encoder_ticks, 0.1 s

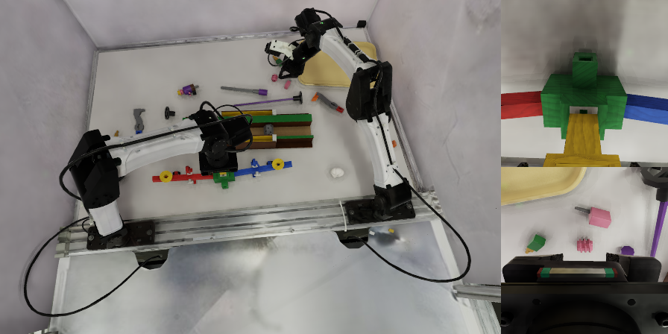R joints 17 149 139 -59 -23 -49, 531 -166 64, 18 47 -87, -94 34 -1, 53. L joints -64 111 87 -67 1 -67, 155 76 96, -2 1 -100, 5 -100 -1, 59. Camera -145 5 885, 36 -2 -93, -9 -100 -2
2244,3747,3625,1375,1785,1494,53,1316,3309,3040,1286,2061,1288,59

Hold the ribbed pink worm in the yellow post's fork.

2242,3746,3613,1377,1786,1494,54,1316,3309,3039,1286,2061,1288,59
